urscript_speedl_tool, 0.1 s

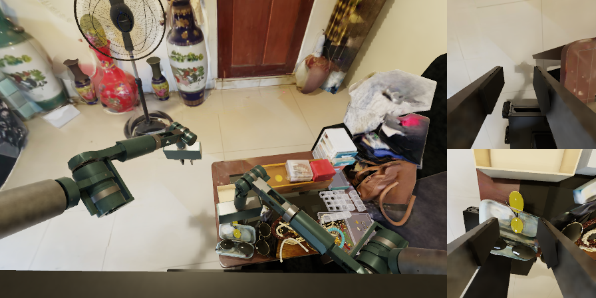R 51 831 290, 0 100 0, 98 0 20, 46. L -173 826 570, 0 98 18, 100 0 -1, 35. Base. Camera 913, 0 79 62, 100 0 0

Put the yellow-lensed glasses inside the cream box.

speedl(in_tool([0.007, -0.002, 0.036, 0.01, 0.03, 0.01]), a=5) # right
rq_move(108) # right
speedl(in_tool([0.000, 0.000, 0.000, 0.00, 0.00, 0.00]), a=5) # left
rq_move(145) # left
set_base([0.000, 0.000, 0.00])
